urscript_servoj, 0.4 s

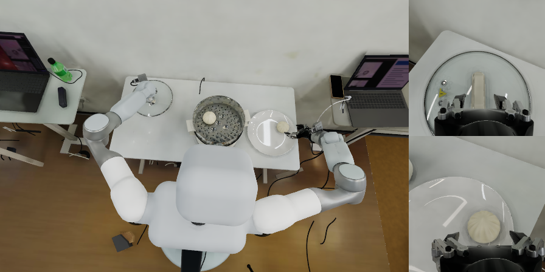R joints 15 22 -91 55 76 4 -40, 543 -513 90, 52 38 -76, 58 -81 -1, 90. L joints -18 -49 76 -59 -134 19 -42, 705 386 112, 45 21 -87, 43 -90 0, 55. Camera -18 -8 1359, 35 2 -94, 8 -100 1
servoj([0.2668, 0.3875, -1.5964, 0.9613, 1.3219, 0.0639, -0.7002]) # right
rq_move(1) # right
servoj([-0.3182, -0.8639, 1.3302, -1.0345, -2.3451, 0.3360, -0.7373]) # left
rq_move(99) # left

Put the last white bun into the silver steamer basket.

servoj([0.2228, 0.4026, -1.5618, 0.9280, 1.3202, 0.0703, -0.7087]) # right
rq_move(0) # right
rq_move(96) # left
